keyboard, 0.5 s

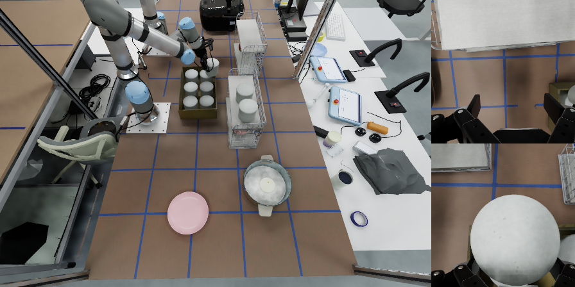R -54 875 1086, 35 94 1, 4 0 -100, 87. L 80 656 1368, 4 100 0, -2 0 -100, 87. Camera 1008, -1 87 49, 100 1 0

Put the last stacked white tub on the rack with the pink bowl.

R> x44
